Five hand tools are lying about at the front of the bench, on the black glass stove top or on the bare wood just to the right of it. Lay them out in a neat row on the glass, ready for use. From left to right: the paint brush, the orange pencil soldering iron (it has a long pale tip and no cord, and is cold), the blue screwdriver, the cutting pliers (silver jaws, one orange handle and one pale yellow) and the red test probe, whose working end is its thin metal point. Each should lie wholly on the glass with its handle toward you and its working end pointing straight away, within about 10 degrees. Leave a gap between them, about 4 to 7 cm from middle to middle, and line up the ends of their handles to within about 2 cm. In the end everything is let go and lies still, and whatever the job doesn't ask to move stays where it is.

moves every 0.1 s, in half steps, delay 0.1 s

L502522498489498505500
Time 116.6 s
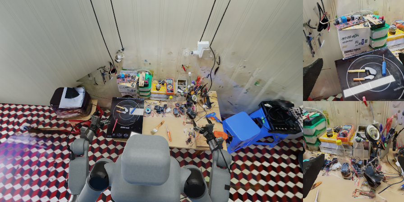C558 R583753372481527594598504518101e580761216 L416752386531528591595501468101e397762231

L502544498479498507500
L509568494468498512481e432458518
L509588494458498516481e361382528
L516610488449500518460
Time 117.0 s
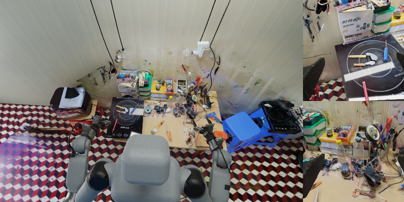C558 R583753372481527594598504518101e580761216 L415764386525548584596500471085e383750238

L514628482441498522460
L508636482437498523460e368318666
L506634482437498521474
L498610490451496517487
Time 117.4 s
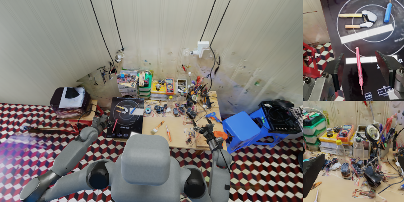C558 R583753372481527594598504518101e580761216 L419786382517578561596500473041e358719259

L493584495463498517495e500296705
L488560492472500513500
L488546494480500511500
L493526497489498505500e521458557
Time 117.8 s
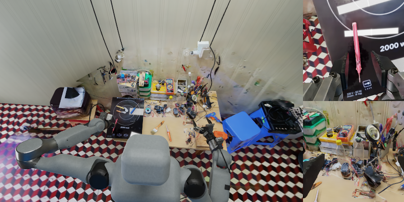C558 R583753372481527594598504518101e580761216 L419803381509592538597501475032e356687294

L497508503e510478526
L498502498
hold
hold
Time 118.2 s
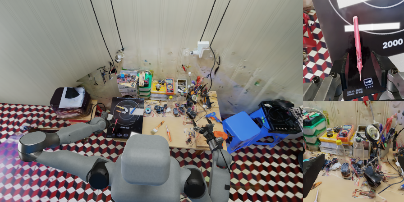C558 R583753372481527594598504518101e580761216 L418804381508593537597502475032e358683301

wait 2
L502516508
L503534514
L500550518500498500500
L500556518500496500500
L501548514498498502495
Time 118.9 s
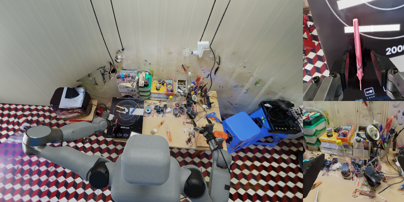C558 R583753372481527594598504518101e580761216 L419810384508592538597502476032e361682307

L500536510498500502495
L500520508500500500494
L499512504500500500494
L500506502500500500494
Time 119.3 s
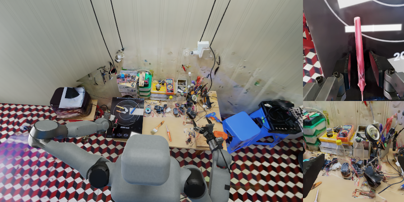C558 R583753372481527594598504518101e580761216 L419816386507592538597502477026e364682315

L500504500500500500494
L498504498500500500494
L496504499498500500494
L496504499498500500494
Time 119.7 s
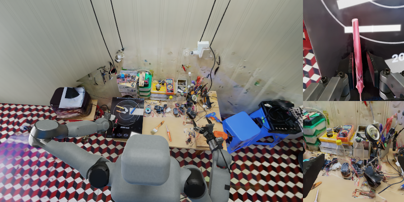C558 R583753372481527594598504518101e580761216 L420816386508592538597502476018e364683315

L494502499500498502494
L494502499500498502494
L500502498498500500495
L502502498498500500495
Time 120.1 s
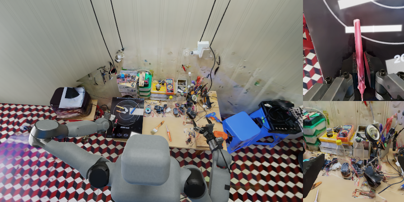C558 R583753372481527594598504518101e580761216 L420816387507592538597502477011e364683315

L500502498500500500495
L500502498500500500495
L500502498500500500495
L500502498500500500507
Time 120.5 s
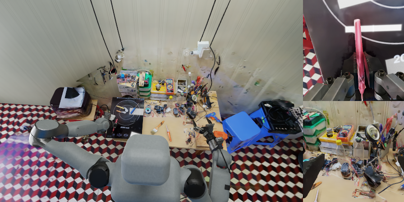C558 R583753372481527594598504518101e580761216 L420816387507592538597502477010e364683316

hold
hold
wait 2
L499478494
L500456492500504500500
